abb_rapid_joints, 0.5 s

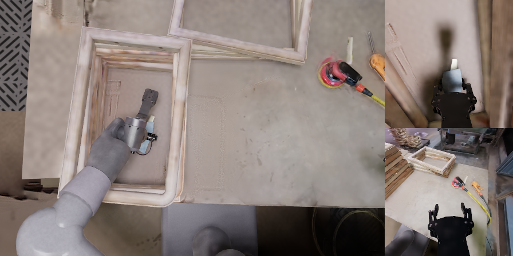R joints -27 42 59 -118 17 57 67, 359 -440 303, 76 29 -58, 36 -93 0, 71. L joints -83 45 119 -77 -117 48 19, 455 289 13, 9 -3 -100, -27 -96 0, 58. Camera 340 198 1164, 12 -7 -99, -2 -100 7
T_ROB_R: MoveAbsJ [-27.3,41.9,58.7,-118.4,17.5,56.9,66.7], vmax, fine, tool0;
T_ROB_R: g_MoveTo 70.6;
T_ROB_L: MoveAbsJ [-83.3,45.0,119.0,-76.8,-116.6,47.5,18.8], vmax, fine, tool0;
T_ROB_L: g_MoveTo 58.2;

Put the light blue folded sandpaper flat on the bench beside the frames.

T_ROB_L: MoveAbsJ [-94.1,51.8,117.2,-86.2,-122.9,55.4,25.6], vmax, fine, tool0;
T_ROB_L: g_MoveTo 17.2;
